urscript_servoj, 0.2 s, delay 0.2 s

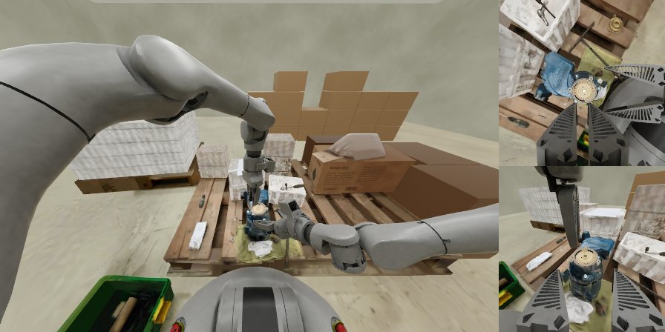R joints 40 -72 -139 -145 73 3 -46, 466 -54 197, 72 42 -55, 51 -86 0, 117. L joints -69 -5 135 -65 -103 63 -33, 518 10 241, 0 1 -100, -89 -46 0, 26. Base. Camera 36 26 707, 87 0 -50, 0 -100 0
servoj([0.7010, -1.2583, -2.4205, -2.5301, 1.2763, 0.0531, -0.8006]) # right
rq_move(6) # right
servoj([-1.2006, -0.0839, 2.3546, -1.1310, -1.8035, 1.1073, -0.5843]) # left
rq_move(199) # left
set_base([0.000, 0.000, 0.0000])

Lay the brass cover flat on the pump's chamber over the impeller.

servoj([0.8920, -1.5160, -2.4232, -2.5369, 1.3119, -0.2845, -0.4977]) # right
rq_move(24) # right
servoj([-1.2549, 0.0182, 2.3552, -1.2781, -1.8344, 1.0819, -0.5156]) # left
rq_move(197) # left
set_base([0.000, 0.000, -0.0003])
